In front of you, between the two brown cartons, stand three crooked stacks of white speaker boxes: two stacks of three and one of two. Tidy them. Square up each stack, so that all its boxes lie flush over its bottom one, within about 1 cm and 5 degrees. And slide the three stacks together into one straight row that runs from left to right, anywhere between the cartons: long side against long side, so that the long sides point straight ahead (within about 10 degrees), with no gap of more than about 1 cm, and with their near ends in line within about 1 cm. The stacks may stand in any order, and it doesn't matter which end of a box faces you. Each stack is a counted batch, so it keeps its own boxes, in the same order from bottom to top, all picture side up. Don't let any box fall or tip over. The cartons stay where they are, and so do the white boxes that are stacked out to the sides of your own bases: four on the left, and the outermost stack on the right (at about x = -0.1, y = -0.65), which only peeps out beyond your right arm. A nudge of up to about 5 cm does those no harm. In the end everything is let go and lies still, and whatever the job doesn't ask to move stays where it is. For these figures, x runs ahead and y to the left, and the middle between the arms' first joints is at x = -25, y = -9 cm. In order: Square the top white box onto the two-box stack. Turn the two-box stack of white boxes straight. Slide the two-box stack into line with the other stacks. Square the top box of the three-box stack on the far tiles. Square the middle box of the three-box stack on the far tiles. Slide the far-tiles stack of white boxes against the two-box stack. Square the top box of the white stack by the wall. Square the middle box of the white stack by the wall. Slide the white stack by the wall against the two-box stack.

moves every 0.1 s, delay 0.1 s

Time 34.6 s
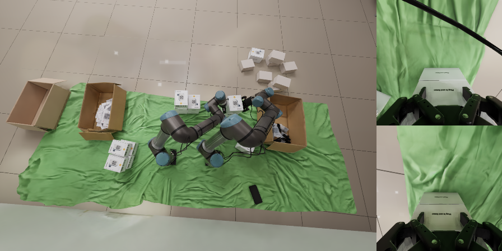C577 R630771362460591497507500400088 L597772359540592503493500600088

R520508501500501499500 L481504498
R519526501501501494500 L482523498
R518542501501501489500 L484541499
R508558500501501489500 L493557500
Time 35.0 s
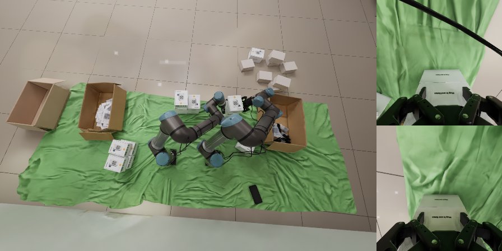C577 R633774362462592498506500400088 L594774359541591503494499600088

R499569499500501492500 L501569500
R492556499500500496500 L508557500
R488540499 L513541501
R488520499 L513521500
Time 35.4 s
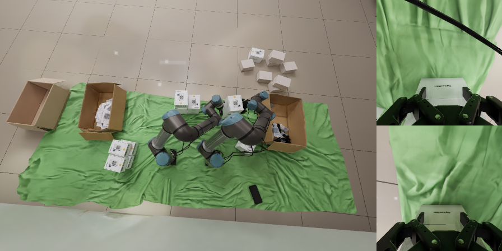C577 R633788362468595498506500400088 L594788359541591503495499600088

R489506499 L513506501
R493500498500502501500 L509500502500502501500
R496498497500504501500 L506498503500504501500
R498497492500513500500 L503499508500513501500
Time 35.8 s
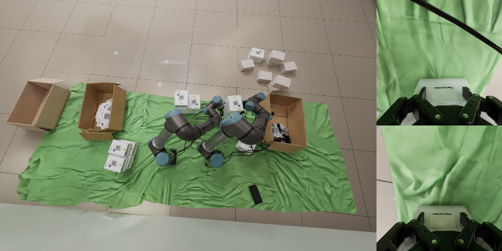C577 R630790362467595498505500400088 L597789359541591503495499600088

R499498487500522500500 L502500512499521500500
R498499481500531500500 L502500517499530499500
R496500478500537501500 L503501520499537499500
R496500479500536501500 L504501519499535499500
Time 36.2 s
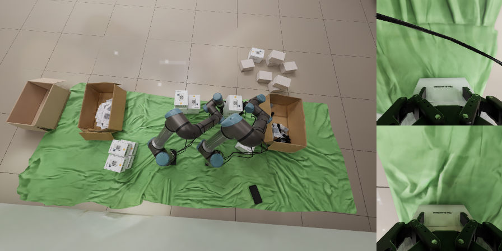C577 R630790358468595505486500401088 L597789363540591495514500599088

R495500482500532501500 L505501517500532500500
R496500488500521500500 L505501511500521500500
R498500493500512500500 L504502506500512500500
R501500497500504500500 L501502502500505500500
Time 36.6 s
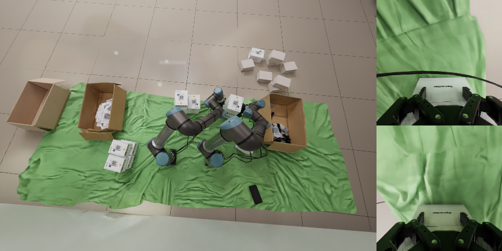C577 R629790355470594512463500407088 L598789366538591486537499593088

R504500499 L498502500500500500500
R512500496 L488502503
R521500493 L480502506
R517500495 L484500505
